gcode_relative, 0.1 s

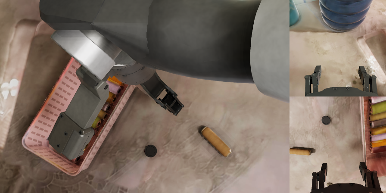R 312 -39 82, 1 0 -100, 46 89 0, 63. L 257 438 240, 74 -30 -60, -36 -93 1, 72. Camera 187 -178 692, 18 24 -95, 20 -96 -20

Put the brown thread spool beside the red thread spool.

T1 G91 G1 X-11.2 Y-23.2 Z-6.2 A0.0 B0.0 C-2.0 S64.7
T2 G91 G1 X0.0 Y0.0 Z0.0 A0.0 B0.0 C0.0 S72.4
